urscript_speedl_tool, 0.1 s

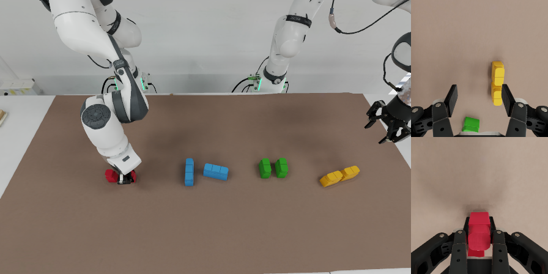R -264 757 362, 0 100 0, 3 0 -100, 31. L 602 598 454, 0 100 0, 28 0 -96, 66. Camera 791, 2 81 59, 100 -2 0

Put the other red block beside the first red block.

speedl(in_tool([-0.003, 0.001, 0.020, 0.00, 0.00, 0.00]), a=5) # right
rq_move(255) # right
speedl(in_tool([0.000, 0.000, 0.000, 0.00, 0.00, 0.00]), a=5) # left
rq_move(63) # left
